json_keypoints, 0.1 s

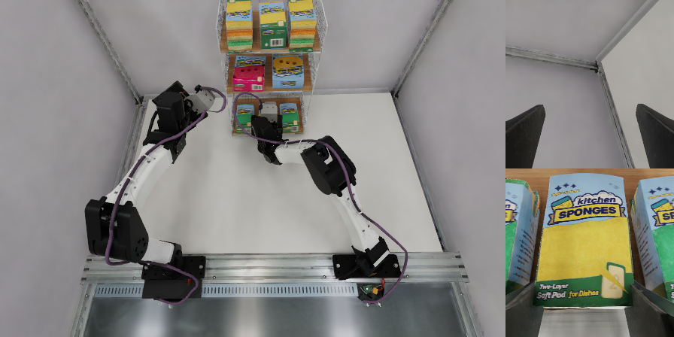R 541 -8 49, 95 -3 -30, -3 -100 -1, 67. L 450 284 283, 95 8 -30, -22 -53 -82, 85. Camera -158 15 939, 49 3 -87, 0 -100 -4
{"right": {"points": [426.5, -4.0, 85.0, 542.3, 35.9, 49.0, 539.2, -51.3, 48.2]}, "left": {"points": [335.8, 275.0, 319.8, 438.3, 256.4, 240.6, 461.2, 312.0, 326.3]}}

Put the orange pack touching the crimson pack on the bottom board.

{"right": {"points": [429.2, -7.2, 82.1, 543.0, 16.1, 43.5, 542.9, -31.6, 44.1]}, "left": {"points": [335.7, 275.0, 319.6, 438.2, 256.2, 239.9, 461.2, 312.3, 326.8]}}
